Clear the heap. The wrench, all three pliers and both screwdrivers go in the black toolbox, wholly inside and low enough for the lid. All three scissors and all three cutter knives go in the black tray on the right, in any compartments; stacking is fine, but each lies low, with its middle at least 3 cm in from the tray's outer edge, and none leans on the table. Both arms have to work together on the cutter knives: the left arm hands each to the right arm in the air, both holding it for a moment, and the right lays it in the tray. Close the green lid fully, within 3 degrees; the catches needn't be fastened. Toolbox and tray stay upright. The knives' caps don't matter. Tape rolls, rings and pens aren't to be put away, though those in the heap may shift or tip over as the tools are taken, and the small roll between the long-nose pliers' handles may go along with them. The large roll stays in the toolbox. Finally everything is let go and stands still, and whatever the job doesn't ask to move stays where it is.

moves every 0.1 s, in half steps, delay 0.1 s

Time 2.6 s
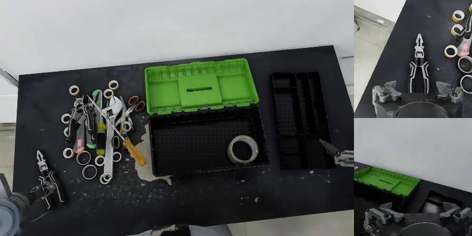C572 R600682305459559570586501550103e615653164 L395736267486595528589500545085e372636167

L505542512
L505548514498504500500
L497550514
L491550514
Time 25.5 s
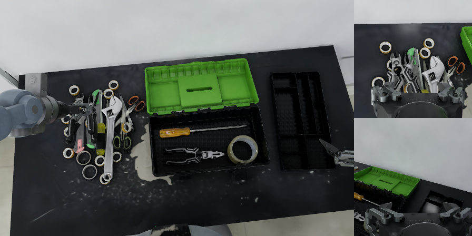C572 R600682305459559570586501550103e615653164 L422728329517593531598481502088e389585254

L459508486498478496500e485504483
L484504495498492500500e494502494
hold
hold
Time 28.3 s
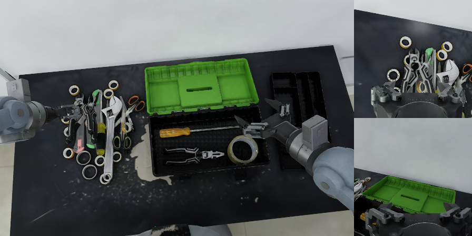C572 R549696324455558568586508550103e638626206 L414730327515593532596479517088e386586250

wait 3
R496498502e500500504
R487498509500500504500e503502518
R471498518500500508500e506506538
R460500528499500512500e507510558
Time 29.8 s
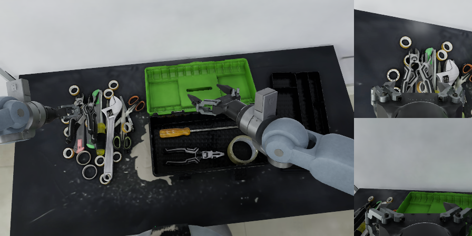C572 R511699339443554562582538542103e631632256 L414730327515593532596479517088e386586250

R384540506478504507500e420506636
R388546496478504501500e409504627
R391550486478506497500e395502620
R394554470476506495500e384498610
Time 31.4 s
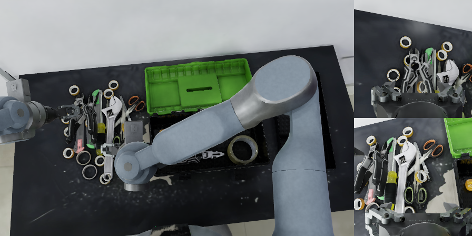C572 R458734303473591533596525509103e555630308 L414730327515593532596479517088e386586250

hold
hold
hold
hold
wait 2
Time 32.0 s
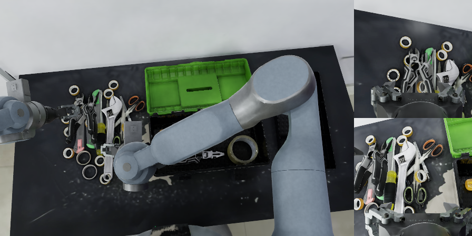C572 R458734303474591533597525509103e554630308 L414730327515593532596479517088e386586250

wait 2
R496508502500500500460
R494516506500498500460
R494522508500498500460e510548499 Le483514487
R494522508500498500460e514560497 Le477518483
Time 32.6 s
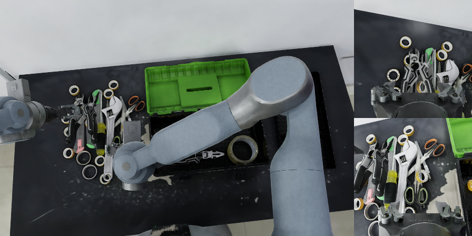C572 R456735304473590533596525511068e553632308 L414730327515593532596479517088e386586250

R496524504498500500466
R493520510500498500479
R494516508500498500493e506532496 L502512504
R498514506e508536494 L504524506500502500500e490526507
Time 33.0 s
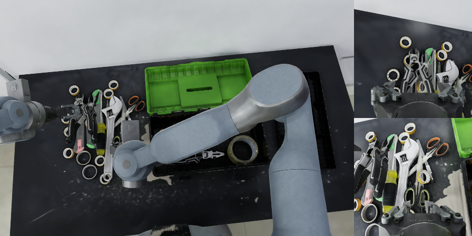C572 R455740305473590533596524512029e555639308 L414730327515593532596478517088e383589248

R500514502 L503526510e487530509
R500510506 L503522510502502500500
R498512506 L503522512
R494514506 L501526512
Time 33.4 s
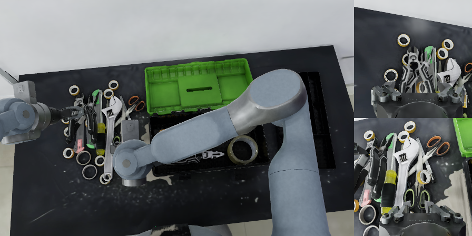C572 R454742306473591533596524512029e555644307 L416735328516593532596478515088e382594251

R494518506 L503526512500502500500
R496518506 L503526512e495526514
R498516506500498500500 L501524514e493528512
R496518506 L501524512
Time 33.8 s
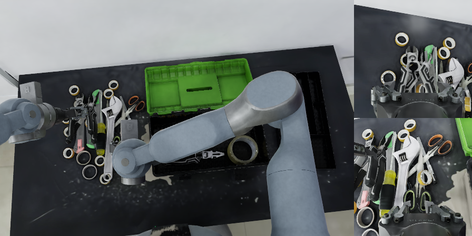C572 R453745307473591532596524513029e554646307 L417742329517593532597478514088e382598255

R494522508 L501524512
R494524506 L503526512
R498514504500500500471 L502514508500502500460
R502506502500500498471 L500502506500502500460
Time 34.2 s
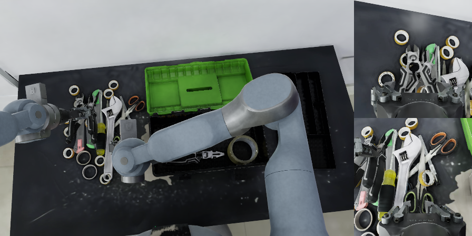C572 R452749308472590533596525513023e553647307 L418746331517593531597478514083e382602258

R502504500498500500483 L496498506502500500460
R502502500498500500484 L498502502500500502460
R502502500500500500484 L498500502500500502460
R502502498 L498500502500500500460e496506498
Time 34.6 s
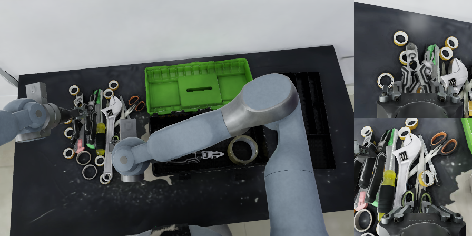C572 R452749309472591532596525513017e553647307 L418746331517593532597478514058e382602258

R502502498 L498500502500500500460e494506496
R502490498 L498488500
R502478498 L498476502
R500470500 L500468504
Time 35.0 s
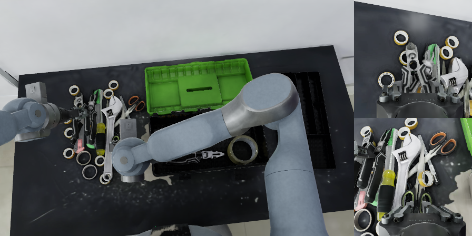C572 R452748308473591532596524513017e553647307 L418745331516594531597478514058e382602257

R500468502 L500466506
R502468500 L500468504
R500468500 L500468504e487492475
R502470500 L500466504e485494473
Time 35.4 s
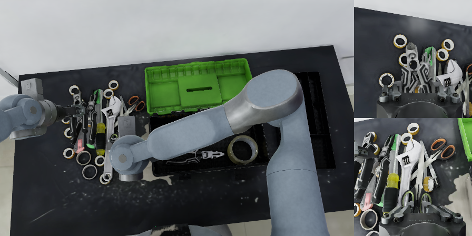C572 R452742309473591532596524513017e554644307 L418739331516594531597479514058e381599254

R500468500e510498501 L502464506
R502478500e510506499 L504474508
R500480496 L502476506
R502476496 L500472504
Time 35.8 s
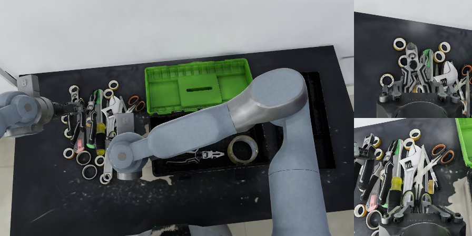C572 R452737309473590533596524513017e555643307 L418734331516594531597479514058e379597250

R500472500 L500468508
R500484500 L500482506
R502494500 L500492504e494504492
Le494506494
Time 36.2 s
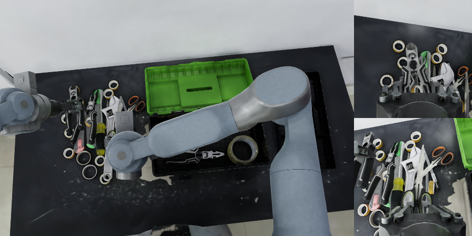C572 R452733309473591533596524513017e556641308 L418730331516594531597479514058e379595248

L502496504
L502498502
hold
hold
L500498504
L500498504
L500498504
L500498504
L500498504
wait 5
R518494509502500498490e510488501
R562476534508500494490e546454501
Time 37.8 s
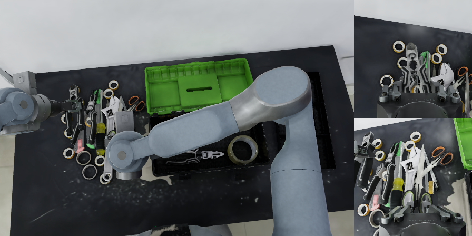C572 R453733309473590533596524513017e558639307 L418730331516593531597478514058e378596247

R621452559517500491490e591414493
R661428563521502491490e626386475
R674412542521502491490e641378452
R666410513518502495490e640388430
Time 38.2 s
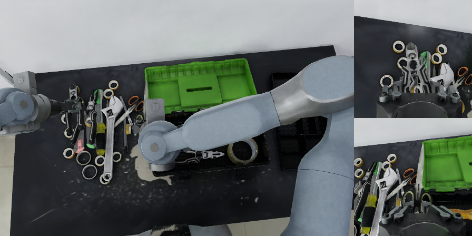C572 R479721321479587544598517514017e577623304 L418730331516593531597478514058e378596247

R637418488514502499490e627408419
R600436471508502500490e598436425
R554460473e559466449
R521486487e523488479
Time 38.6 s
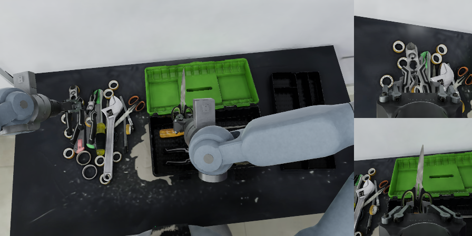C572 R505706319481584551598515513017e600606290 L418730331516593531597478514058e378596247

R504498496
hold
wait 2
R504502506502500500490e502500498
R519504523504500498490e509494490
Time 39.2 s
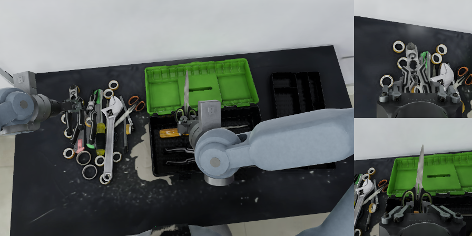C572 R506705318480583552598515513017e603604287 L418730331516593531597478514058e378596247

R539506546506500494490e519484479
R562506568508500492490e530478468
R586510579507500490490e539476456
R610516582505500488490e543476446
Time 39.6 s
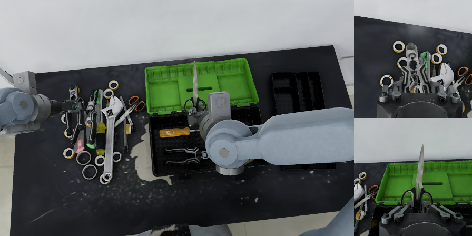C572 R515707327483582554598510516017e607602282 L418730331516593531597478514058e378596247

R630520581505502486490e545478440
R649526566499502486490e548484435
R660534547493502486490e548490431
R669542527491504487490e546496428
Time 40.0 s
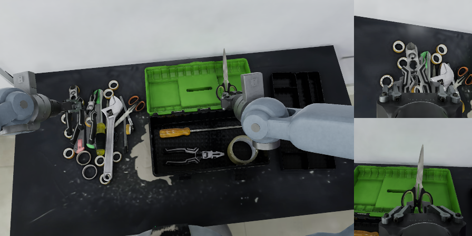C572 R542712341489584554598501518017e617598269 L418730331516593531597478514058e378596247

R668550501487506489490e544504430
R662558477480506491490e542510434
R642560460478506495490e535516440
R625560447478506499490e531518446
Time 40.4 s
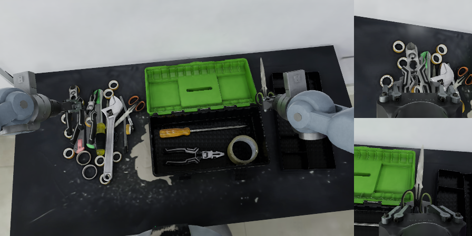C572 R574724338496590543599497517017e626599256 L418730331516593531597478514058e378596247

R603556442478504501490e527520453
R581546444480504501490e520518465
R556534457486504499490e513514477
R533520476492504500490e507510486
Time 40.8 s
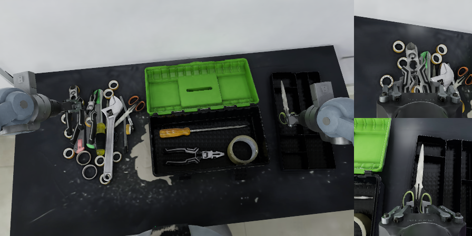C572 R592735325496596528599500515017e631602247 L418730331516593531597478514058e378596247

R514506493e502504494
R508500502
R504500504
R504500502
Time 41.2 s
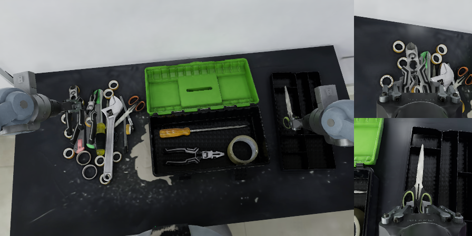C572 R595736323496597526599500514017e632604245 L418730331516593531597478514058e378596247

R504500502
R504500500
R504500500
R504500502
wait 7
L522498497502508500490
L542498494504514500490
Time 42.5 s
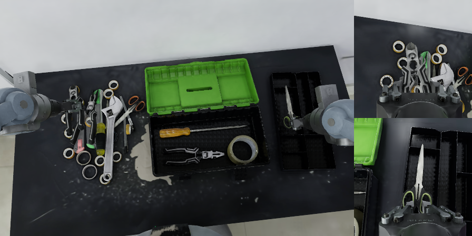C572 R595736323496597526599500513017e632604245 L418729332516593532597479513058e378596247

L565498490506520500490
L571500486506524502490
L577498484504526502490
L575498484504526500490
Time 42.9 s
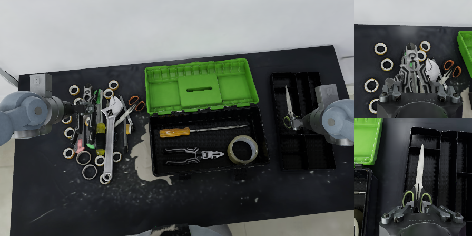C572 R595736323496597526599500513017e632604245 L430729331520592533598480498058e381595250

L573498486506526500490
L571500486506524502490
L575500484506526502490
L573500484506526502490
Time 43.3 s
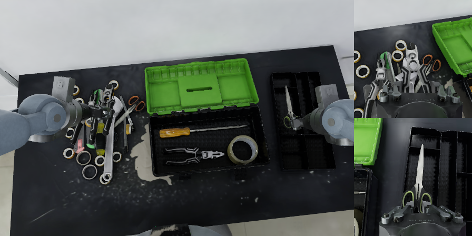C572 R595736323496597526599500513017e632604245 L447728329525591534595482476058e385594256

L571500484504526500490
L573500486506528500490
L571500488506526502490
L571502484506526502490
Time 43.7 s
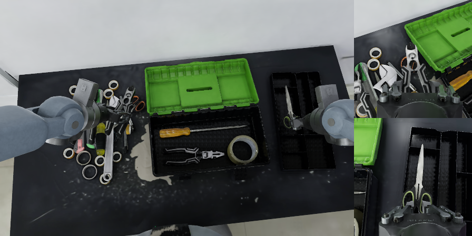C572 R595736323496597526599500513017e632604245 L459727328530590533590485460058e390593261

L571502488506528502490
L571504486506528502490
L571502488506526502490
L569502488506526500490
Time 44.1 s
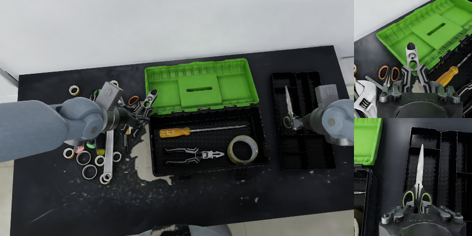C572 R595736323496597526599500513017e632604245 L474727326535589531581489442058e397593268

L571502488506528500490
L567504492508526502490
L568502494508526502490
L569502492506526502490
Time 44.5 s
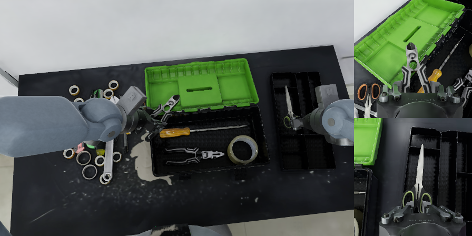C572 R595736323496597526599500513017e632604245 L489728323540587528567493426058e405593274

L569500492508526502490
L567502492508526502490
L567502492506526502490
L566500496506526502490
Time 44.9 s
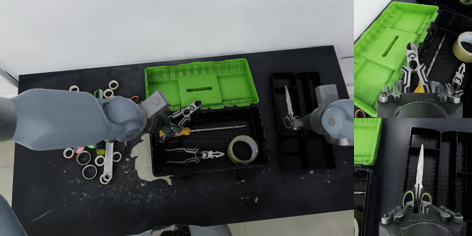C572 R595736323496597526599500513017e632604245 L504728321543587524551498414058e415594280

L566500496508524502490e525524523
L566502494508524502490e517534523
L569504492506524500490
L568502494506524500490
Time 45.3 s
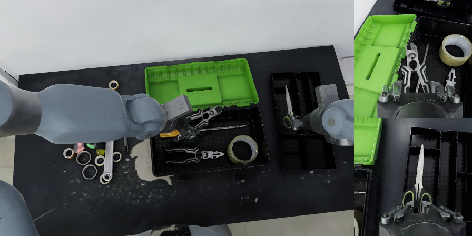C572 R595736323496597526599500513017e632604245 L518728319546586520534504406058e422598285

L566500496506522502490
L568500498508522502490e519540521
L566508498508524500490e511556523
L564516494504520500490
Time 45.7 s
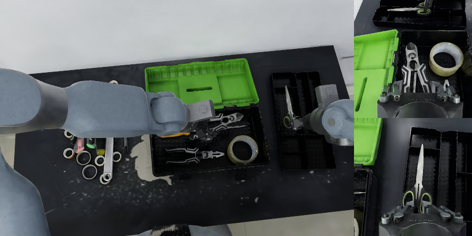C572 R595736323496597526599500513017e632604245 L532728318548586516516509402058e430603289

L550536497504514502490
L538550500504510500490e515572521
L512566503e489588517
L502568502
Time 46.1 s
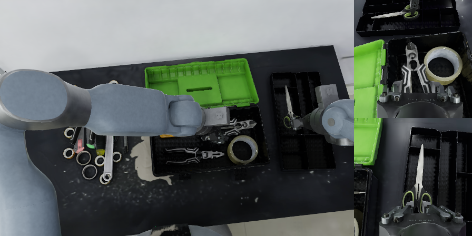C572 R595736323496597526599500513017e632604245 L542737316549586513505512401058e435614293

L498556504
L498546504e488558503
L498524502500500500514e482544501
L498508502498498500512
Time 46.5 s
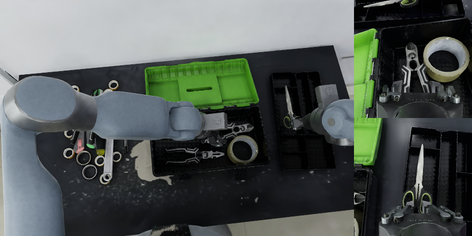C572 R595736323496597526599500513017e632604245 L542747317549586513506512401059e434625295

L500498504500500500510
L496504500
L496504500
L496504500
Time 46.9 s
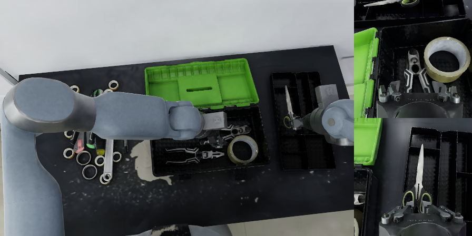C572 R595736323496597526599500513017e632604245 L543747317550586513506511401069e433625294

L496504500
L496480500
L496458500
L500422500
L498404496e469446486
L492418498502500498506e469454486
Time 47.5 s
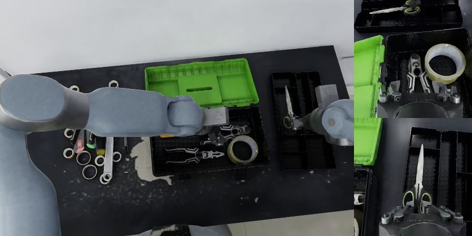C572 R595736323496597526599500513017e632604245 L542736317549586513506511401069e431620294

L484444493500500498506
L486476491500502500505
L496492496
L500502496
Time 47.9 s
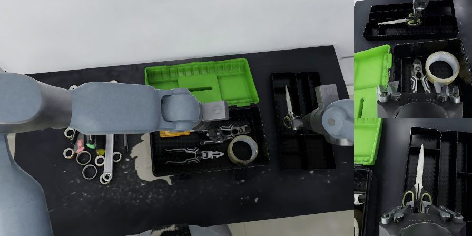C572 R595736323496597526599500513017e632604245 L540726317550586514506512401075e426614291

L500502498
L498500498
hold
L479504509498494502500e492496498
L426508542496480506500e465486486
L349514580493462512500e430472470
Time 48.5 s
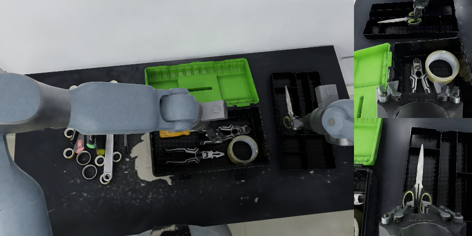C572 R595736323496597526599500513017e632604245 L537727319548586514509511401075e423612290

L280514598489446513500e401464450
L237510591485432511500e382460429
L210504568482424507500e373462411
L210502530480420501500e374470393
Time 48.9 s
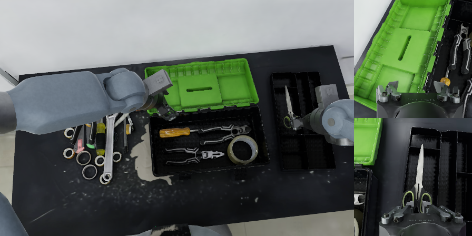C572 R595736323496597526599500513017e632604245 L490729337534591523549503413075e404606278

L226504495478418495500e380482381
L262510461479424489500e395496378
L309514443481432483500e412506383
L361516436483442481500e434512398
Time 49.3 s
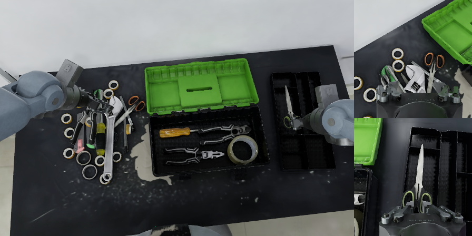C572 R595736323496597526599500513017e632604245 L436730335525594525589488455075e380603256

L407514445487458485500e454514421
L452510463493476490500e475510453
L485504483498492496500e489504479
L500500494
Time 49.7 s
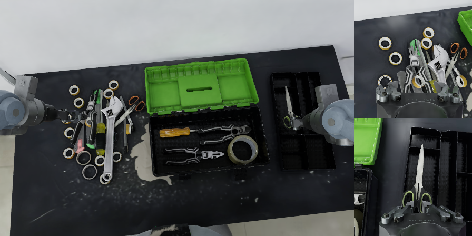C572 R595736323496597526599500513017e632604245 L418733326527593525596477481075e371605241

hold
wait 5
R502510498 L504512504
R506520498 L506522508500502498500
R506526496e484486529 L506528508e524488541
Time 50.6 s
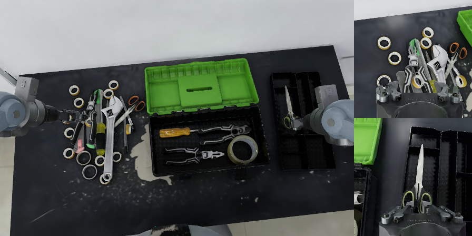C572 R596737323497597526599500514017e631604246 L419734326528593525595476481075e372606242

R506524498e480476535 L504526508e528482544
R508522496 L502526506498502500500
R504524496 L502528506
R502524500 L502530508
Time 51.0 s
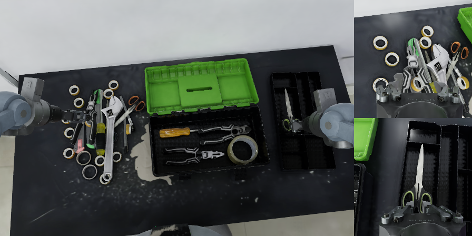C572 R597742323497597526599500514017e629602251 L421739328529592524595475480075e376604249

R502526498e491502522 L507528510e522500537
R504524498e491500524 L508526508500502500500e524498537
R504522498 L504528506
R502522500 L504530504
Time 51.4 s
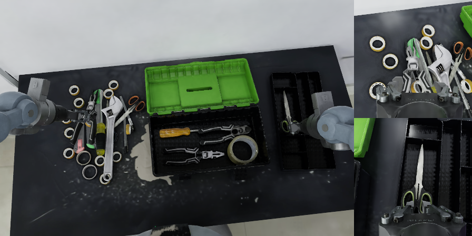C572 R597747323496597526599500514017e628603255 L422744330530592524594475479075e379605255

R500522500 L508528504
R500512500500500500514 L506516504498500500460
R500504498500500500510 L500506502498500500460
R500502498500500500508 L498502502500500500460
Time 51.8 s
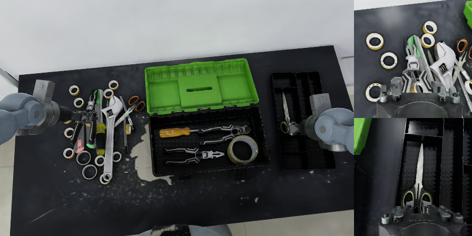C572 R598750323496597526599500513021e628605257 L424748330530592524594475478057e380608258

L496504498500500500460
L496506498500500500460
L496506496498500500460
L496506496
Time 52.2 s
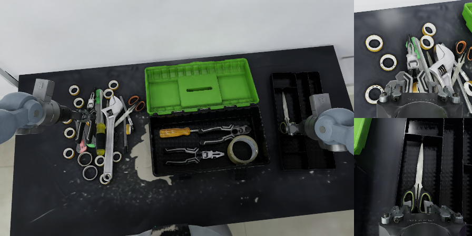C572 R598750323497597526599500514026e628605256 L424748331531592524594475478048e380608258

R500490500 L496492496
R500480500 L496480496
R496476500 L500472500e506472494
R496476498 L502470502e510470497
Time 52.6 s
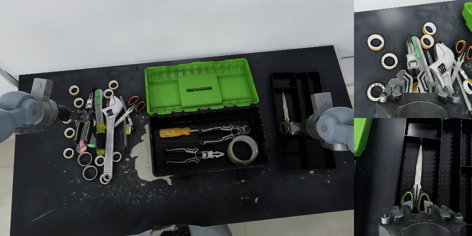C572 R598747323497596526599500514026e628603255 L423745330530593523594475479048e380606257

R498474498 L502470502
R498474500 L502468502
R496474500e488470499 L504468500
R496474500e484466503 L504468500
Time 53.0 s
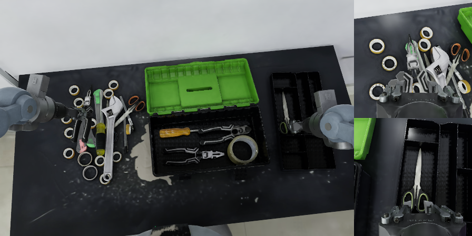C572 R598742323497597526599500513026e628600253 L423739330530593523594475478048e381601256

R498482500 L502480500e514474501
R498484500 L502480502e516472503
R496478498 L502474500
R496476500 L502472502
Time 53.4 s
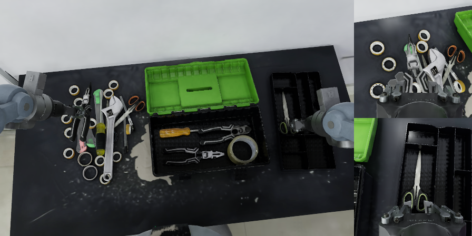C572 R598739323497596526599500513026e626596253 L423735330530593523594475479048e383597255

R496488498e488480505 L502484500
R498496498e490486507 L502494500e508488502
Le510490505
R498502496
